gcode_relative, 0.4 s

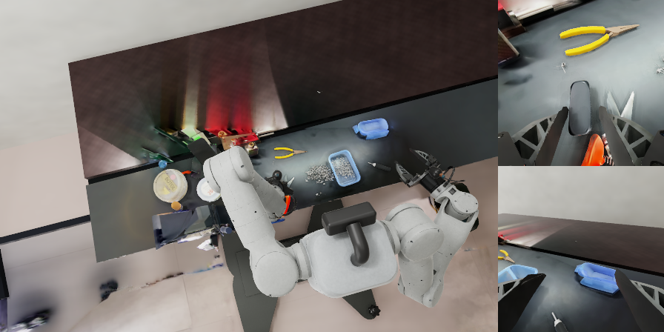R 255 -413 162, 90 34 -26, 35 -94 -2, 82. L 318 70 38, 48 -26 -84, -47 -88 1, 40. Camera 47 249 1413, 25 -6 -97, -25 -97 0

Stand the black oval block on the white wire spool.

T2 G91 G1 X8.2 Y-4.1 Z-13.4 A0.1 B-0.1 C-0.1 S37.7
